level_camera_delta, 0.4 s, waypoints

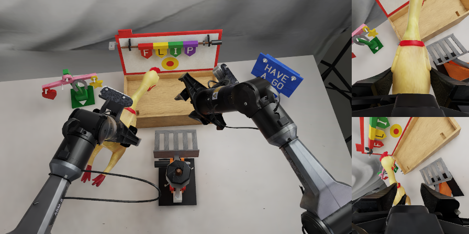R 29 623 330, -53 79 31, 60 61 -52, 54. L -159 686 292, 6 92 38, 90 12 -43, 73. Camera 899, 0 90 43, 100 0 0

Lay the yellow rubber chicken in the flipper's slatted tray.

R497503505502499500501 L559496504505531498459
